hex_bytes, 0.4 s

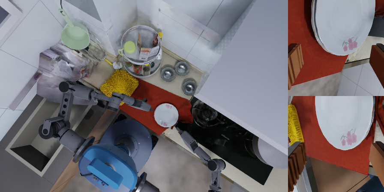R 230 1182 -52, -49 64 60, 40 77 -49, 47. L 33 1182 92, 63 74 -21, 71 -67 -24, 48. Camera 1308, 0 99 15, 100 0 0

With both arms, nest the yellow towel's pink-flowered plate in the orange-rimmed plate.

done
